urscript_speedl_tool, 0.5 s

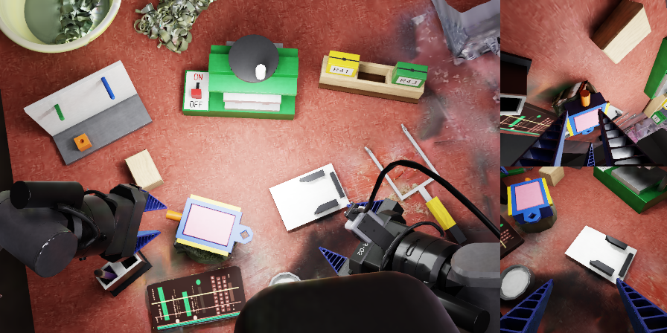R 148 1052 141, -62 67 40, 56 3 83, 87. L -155 1034 153, 43 88 20, 26 -34 91, 43. Camera 1120, 0 97 23, 100 0 0

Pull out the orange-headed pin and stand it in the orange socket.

speedl(in_tool([0.144, -0.160, 0.142, 0.39, 0.26, -0.37]), a=5) # right
rq_move(0) # right
speedl(in_tool([-0.001, 0.000, 0.001, 0.00, 0.00, 0.00]), a=5) # left
rq_move(150) # left
